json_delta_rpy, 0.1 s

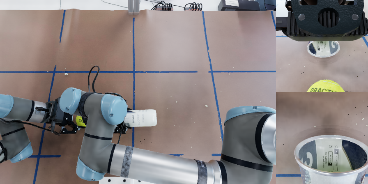R 347 9 57, -1 -53 -85, 100 -2 0, 75. L 351 201 37, -2 -71 -71, -100 2 0, 65. Camera 186 -20 807, 35 -1 -94, -2 -100 1

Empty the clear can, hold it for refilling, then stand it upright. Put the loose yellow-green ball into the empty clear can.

{"right": {"position": {"x": -0.1, "y": -3.5, "z": 1.0}, "rotation": {"roll": -0.7, "pitch": -0.2, "yaw": 0.0}, "grip": 0.39}, "left": {"grip": 0.29}}
